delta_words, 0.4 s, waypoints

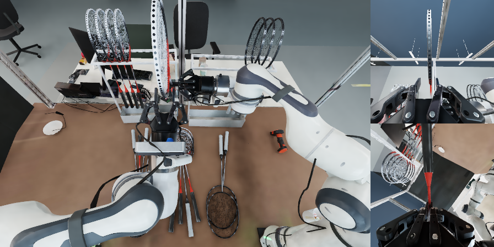R -42 447 511, -100 0 1, -1 56 -83, 8. L -50 334 349, 0 -58 81, 100 -1 -1, 46. Camera 1116, 2 81 58, 100 -3 0

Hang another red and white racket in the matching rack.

R right 0 close 8 L right 5 up 4 away 12 tipnear 1 ccw 2 tipright 1 close 44
